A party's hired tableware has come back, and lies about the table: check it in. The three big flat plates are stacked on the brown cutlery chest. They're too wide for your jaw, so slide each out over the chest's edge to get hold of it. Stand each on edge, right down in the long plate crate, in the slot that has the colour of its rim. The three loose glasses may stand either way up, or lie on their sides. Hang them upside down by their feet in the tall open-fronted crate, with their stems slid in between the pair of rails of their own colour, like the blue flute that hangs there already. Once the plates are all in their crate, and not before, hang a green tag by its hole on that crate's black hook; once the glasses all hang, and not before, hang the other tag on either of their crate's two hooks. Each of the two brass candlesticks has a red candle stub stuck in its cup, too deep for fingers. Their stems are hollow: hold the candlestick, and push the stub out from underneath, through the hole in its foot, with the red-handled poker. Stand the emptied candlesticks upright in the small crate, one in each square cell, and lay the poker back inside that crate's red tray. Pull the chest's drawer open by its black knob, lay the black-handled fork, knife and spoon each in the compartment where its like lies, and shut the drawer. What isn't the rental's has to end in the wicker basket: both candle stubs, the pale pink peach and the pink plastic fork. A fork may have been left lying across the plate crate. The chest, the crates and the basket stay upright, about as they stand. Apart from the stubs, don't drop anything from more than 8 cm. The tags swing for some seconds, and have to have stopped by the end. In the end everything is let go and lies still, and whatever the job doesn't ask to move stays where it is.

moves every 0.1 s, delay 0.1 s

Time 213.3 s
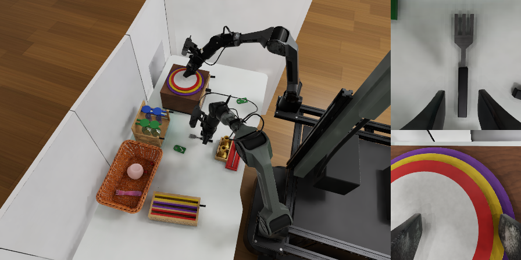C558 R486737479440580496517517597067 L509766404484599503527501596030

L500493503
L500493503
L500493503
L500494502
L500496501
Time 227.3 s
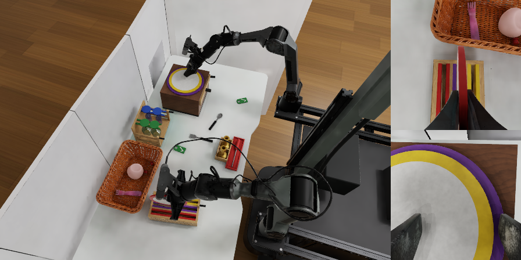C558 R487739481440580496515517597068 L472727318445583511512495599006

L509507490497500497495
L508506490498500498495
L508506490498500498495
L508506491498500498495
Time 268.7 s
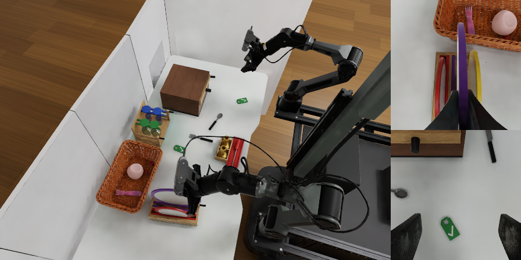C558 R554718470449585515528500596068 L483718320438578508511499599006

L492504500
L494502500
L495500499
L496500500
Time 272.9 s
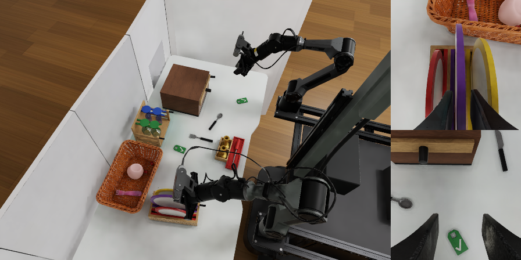C558 R544724467449585514527500596038 L481734320437577509512499599016

R465525490 L504495498
R464525489 L508489499
R464523489500501499500 L510485500
R463522488 L511481501
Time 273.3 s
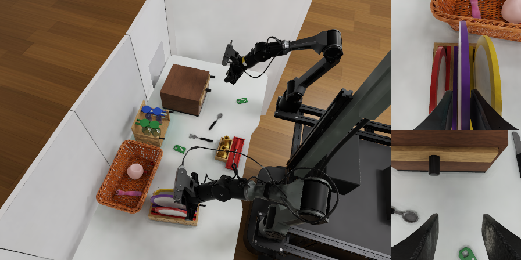C558 R533733463451586514527500596038 L482733319438578507511500599016

R462522488 L511481501
R463523487 L512481501
R474515492 L513481505502500500500
R485507497 L515480508503499498500
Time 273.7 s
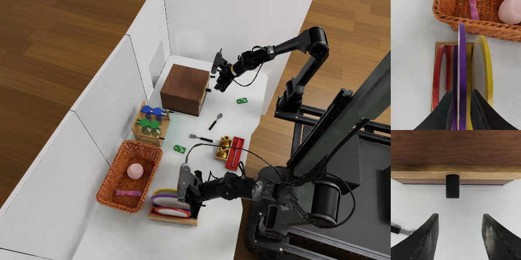C558 R523741459452587514527500596038 L485728319438578507511500599016

R493501500 L515485517506497493500
R496500501 L515491524508496489500
R497500501 L515502533510493485500
R497500501 L514511539511492481500
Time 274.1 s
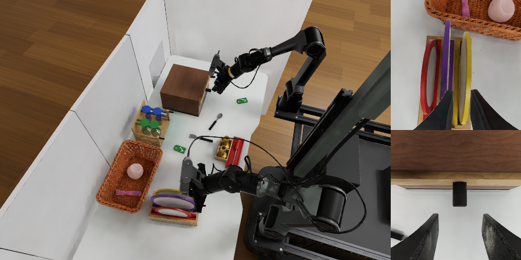C558 R521742458451586514528500596038 L489723324443581510508494599016

R498501501 L511513529507494485500
L510515529507493485500
L511518532507492485500
L509516529506493486500
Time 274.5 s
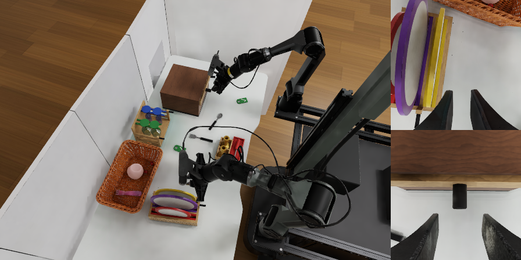C558 R520742458452586514527499596038 L492727335456589513498485599016

L510517532507493486500
L511518535507492485500
L510516533507493486500
L512517535507492485500
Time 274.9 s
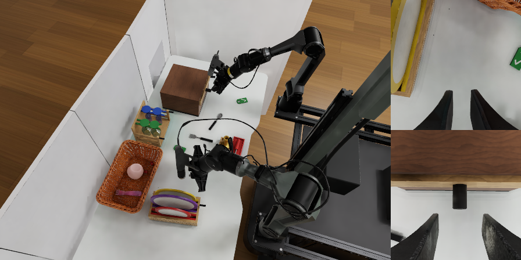C558 R520742458452586514527499596038 L494732345468593517487478597016

L513518536507492485500
L512516534506492486500
L513517535506492485500
L514517538506491485500
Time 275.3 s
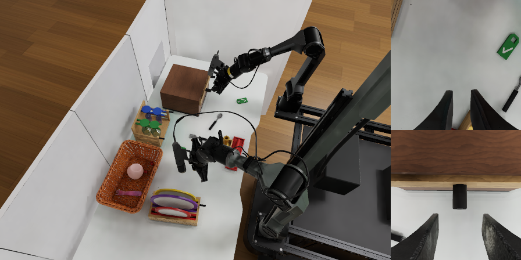C558 R520742458452586514527499596038 L497737356481596521475475593016

L514516536505491486500
L515517537505491485500
L515517538505491484500
L515516536505492485500
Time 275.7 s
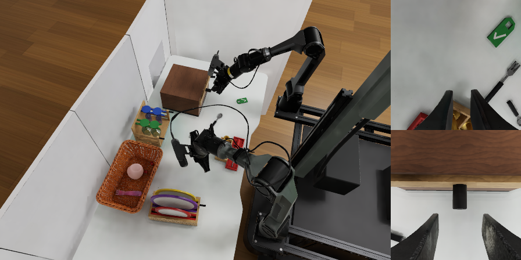C558 R520742458452586514527499596038 L500743368493596525462474589016

L516516537505491485500
L516516539505491485500
L516515537505491486500
L517515538505491485500
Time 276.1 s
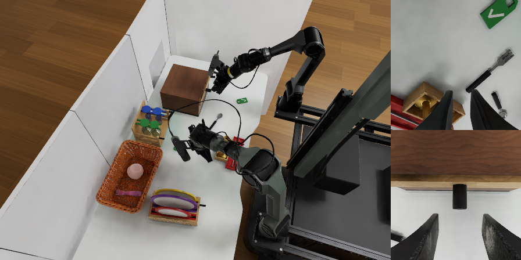C558 R520742458452586514527499596038 L504748380504595531449476582016

L517515539505491484500
L516514538504491485500
L517515538504491485500
L518515539504491484500
